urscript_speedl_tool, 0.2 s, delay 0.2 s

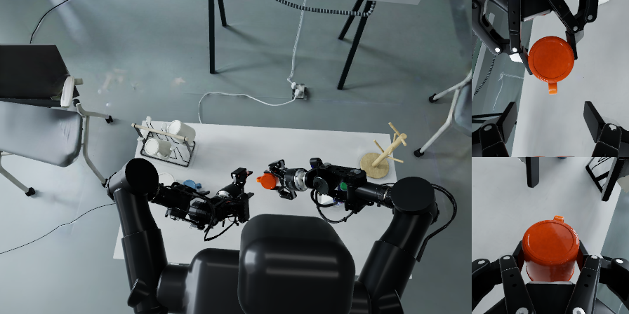R 116 1060 395, -55 78 29, -35 -54 77, 63. L 47 1045 378, 53 61 59, 6 67 -74, 79. Camera 1222, -1 91 42, 100 1 0

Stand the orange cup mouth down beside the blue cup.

speedl(in_tool([0.000, 0.000, 0.000, 0.00, 0.00, 0.00]), a=5) # right
rq_move(191) # right
speedl(in_tool([0.000, 0.000, 0.000, 0.00, 0.00, 0.00]), a=5) # left
rq_move(22) # left
